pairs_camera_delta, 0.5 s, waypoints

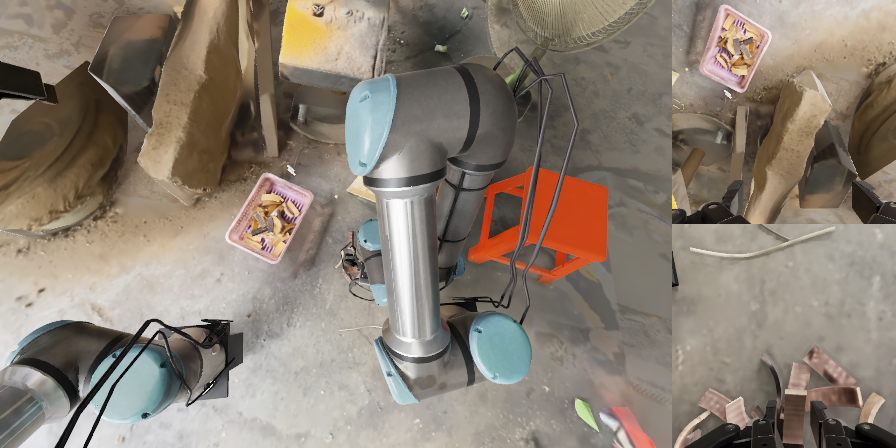R 95 143 965, 2 39 92, -99 -14 7, 31. L -405 -161 373, -6 -22 97, -100 7 -5, 88. Camera 566, 4 -29 -96

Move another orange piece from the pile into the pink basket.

R: position x=+37 y=-32 z=+20 rotation rx=+3.5 ry=+18.1 rz=+24.1 grip=-1
